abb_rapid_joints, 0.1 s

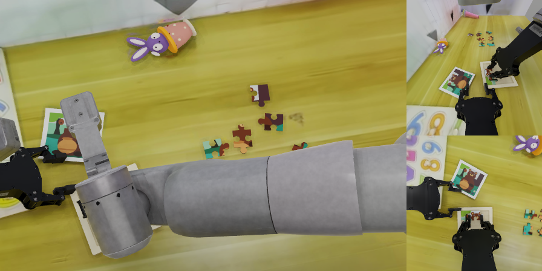R joints 64 -5 -101 -69 126 14 -64, 430 135 22, 41 10 -91, 23 -97 0, 27. L joints -38 37 49 -44 -24 -16 -68, 476 203 20, 17 -81 -57, -98 -20 -1, 46. Camera 120 54 886, 40 -8 -91, -19 -98 0
T_ROB_R: MoveAbsJ [64.2,-5.4,-100.5,-68.9,126.4,13.6,-64.1], vmax, fine, tool0;
T_ROB_R: g_MoveTo 27.0;
T_ROB_L: MoveAbsJ [-38.1,37.3,49.2,-44.1,-24.4,-15.6,-67.5], vmax, fine, tool0;
T_ROB_L: g_MoveTo 46.4;

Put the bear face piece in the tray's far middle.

T_ROB_R: g_MoveTo 42.0;
T_ROB_L: g_MoveTo 44.9;
